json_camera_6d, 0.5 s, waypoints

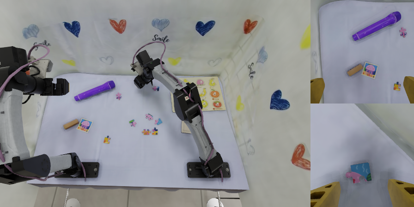R -74 -130 1034, -31 16 94, 69 -64 34, 55. L -407 -61 703, -1 0 100, 100 -1 1, 94. Camera 907, 1 -46 -89
{"right": {"position": [-0.074, -0.130, 1.034], "rotation": [-0.649, -0.756, -0.088, 0.695, -0.636, 0.336], "gripper": 0.055}, "left": {"position": [-0.407, -0.061, 0.703], "rotation": [-0.007, -1.000, 0.000, 1.000, -0.007, 0.008], "gripper": 0.094}}

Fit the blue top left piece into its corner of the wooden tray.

{"right": {"position": [-0.086, -0.120, 1.053], "rotation": [-0.709, -0.700, -0.090, 0.629, -0.685, 0.368], "gripper": 0.054}, "left": {"position": [-0.407, -0.061, 0.703], "rotation": [-0.007, -1.000, 0.000, 1.000, -0.007, 0.008], "gripper": 0.094}}
